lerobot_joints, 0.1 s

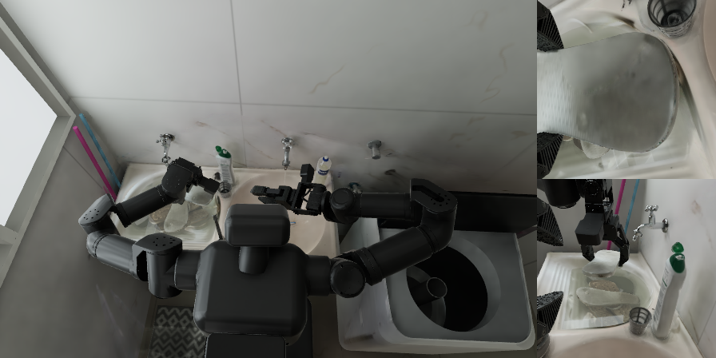R joints 66 -115 -49 -146 -162 -8 -11, 331 25 312, 28 81 -51, -5 -52 -85, 51. L joints -48 63 -66 -119 -39 35 -91, 417 327 136, 9 22 -97, -95 31 -2, 77. Camera -196 -38 1363, 49 1 -87, 4 -100 1
{"right_j1.pos": 65.5, "right_j2.pos": -115.5, "right_j3.pos": -49.2, "right_j4.pos": -145.8, "right_j5.pos": -161.7, "right_j6.pos": -8.3, "right_j7.pos": -11.0, "right_grip.pos": 54, "left_j1.pos": -48.4, "left_j2.pos": 63.2, "left_j3.pos": -65.6, "left_j4.pos": -118.8, "left_j5.pos": -38.9, "left_j6.pos": 35.2, "left_j7.pos": -91.4, "left_grip.pos": 81}

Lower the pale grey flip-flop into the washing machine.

{"right_j1.pos": 66.6, "right_j2.pos": -117.7, "right_j3.pos": -50.2, "right_j4.pos": -145.9, "right_j5.pos": -162.8, "right_j6.pos": -10.5, "right_j7.pos": -10.3, "right_grip.pos": 55, "left_j1.pos": -47.8, "left_j2.pos": 62.1, "left_j3.pos": -61.7, "left_j4.pos": -127.0, "left_j5.pos": -34.8, "left_j6.pos": 41.9, "left_j7.pos": -92.1, "left_grip.pos": 39}
